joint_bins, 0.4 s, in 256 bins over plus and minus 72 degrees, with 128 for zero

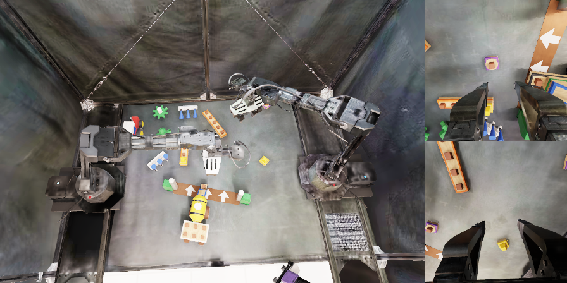R joints -36 8 7 -1 74 32, 236 -154 138, 0 -1 -100, 38 -92 0, 46. L joints 6 24 -10 1 74 7, 55 2 110, 1 -4 -100, -100 5 -1, 39. Camera -276 10 1033, 42 -2 -91, -5 -100 0

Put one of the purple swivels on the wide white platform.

106 112 139 128 133 89 185 129 130 131 128 123 129 157
